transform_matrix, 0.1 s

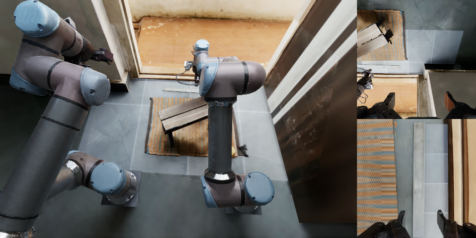R 723 -66 109, 0 0 -100, 100 -1 0, 59. L 377 343 616, 48 0 -88, -2 100 -1, 87. Camera -133 19 1153, 47 2 -88, 6 -100 1
right matrix: 0.012 1.000 0.004 0.723 1.000 -0.012 0.003 -0.066 0.003 0.004 -1.000 0.109; gripper: 0.059
left matrix: -0.878 -0.016 0.479 0.377 -0.020 1.000 -0.002 0.343 -0.479 -0.012 -0.878 0.616; gripper: 0.087

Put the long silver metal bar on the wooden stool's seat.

right matrix: 0.012 1.000 0.003 0.723 1.000 -0.012 0.003 -0.065 0.003 0.003 -1.000 0.090; gripper: 0.058
